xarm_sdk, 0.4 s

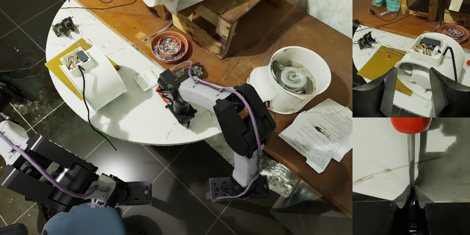R 249 -32 13, 0 0 -100, 54 -84 0, 5. L 326 424 282, 91 -41 -1, -41 -91 2, 50. Camera -44 24 798, 38 -2 -92, -5 -100 0
right.set_servo_cartesian([249.3, -31.9, 13.2, 180.0, 0.1, 32.4])
right.set_gripper_position(49)
left.set_servo_cartesian([325.7, 424.4, 281.7, 111.7, -88.9, 44.3])
left.set_gripper_position(491)

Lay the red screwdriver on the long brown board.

right.set_servo_cartesian([248.3, -32.1, 17.2, 180.3, -0.1, 32.4])
right.set_gripper_position(442)
left.set_servo_cartesian([325.6, 424.3, 281.6, 112.2, -88.9, 43.8])
left.set_gripper_position(492)
